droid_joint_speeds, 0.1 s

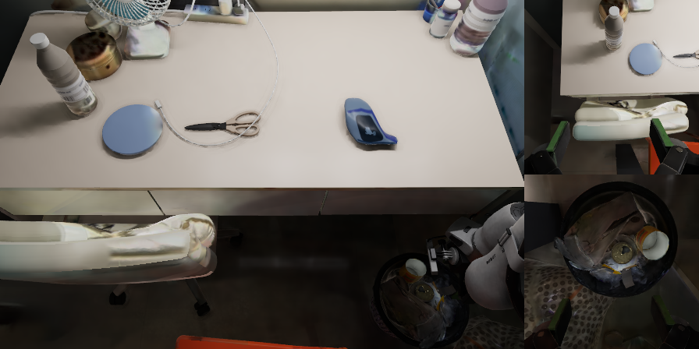R joints -14 69 -7 -131 -30 193 -74, 297 -477 456, -14 3 -99, 99 -5 -15, 90. L joints 6 -63 7 -160 2 127 12, 353 452 1144, 50 2 -86, 1 -100 -1, 90. Camera 92 2 1445, 46 2 -89, 1 -100 -1

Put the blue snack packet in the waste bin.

[-0.12, -0.82, 0.03, -0.57, -0.16, -0.25, 0.00, 0.00, 0.00, 0.00, 0.00, 0.00, 0.00, 0.00, 0.00, 0.01]
